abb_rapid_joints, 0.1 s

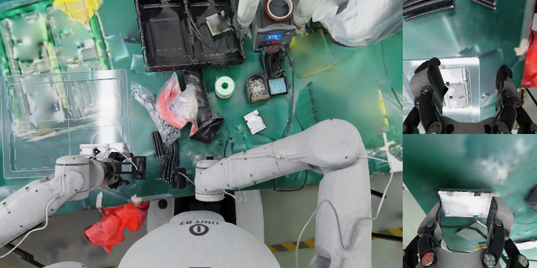R joints -7 -78 -35 -110 -20 19 63, 182 -24 19, 0 0 -100, 100 1 0, 71. L joints 74 -8 -41 -131 54 -34 -44, 197 255 91, -1 -26 -97, -100 0 1, 78. Camera 287 -13 977, 3 2 -100, -1 -100 -2
T_ROB_R: MoveAbsJ [-6.6,-78.1,-35.5,-110.4,-20.2,19.4,62.6], vmax, fine, tool0;
T_ROB_R: g_MoveTo 70.6;
T_ROB_L: MoveAbsJ [74.1,-8.3,-41.0,-130.7,54.3,-34.3,-43.8], vmax, fine, tool0;
T_ROB_L: g_MoveTo 77.9;

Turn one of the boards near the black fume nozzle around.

T_ROB_R: MoveAbsJ [-6.9,-78.1,-35.9,-110.0,-20.6,19.3,62.2], vmax, fine, tool0;
T_ROB_R: g_MoveTo 30.5;
T_ROB_L: g_MoveTo 77.5;
